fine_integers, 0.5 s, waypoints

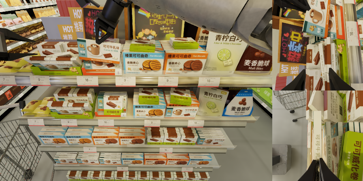R 668 198 138, 2 54 -84, 100 0 2, 5. L 568 382 144, 72 -61 -33, -41 0 -91, 35. Base. Head 0 36. Camera 155 59 281, 81 0 -59, 0 -100 0
66761,19791,13796,-18962,-19133,-5820,540,56751,38161,14366,-12490,19470,-15662,3515,0,0,0,0,6312

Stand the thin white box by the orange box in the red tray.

66602,20049,12743,-18948,-19200,-5795,162,56749,38158,14376,-12469,19468,-15689,3596,0,0,-7,0,6313
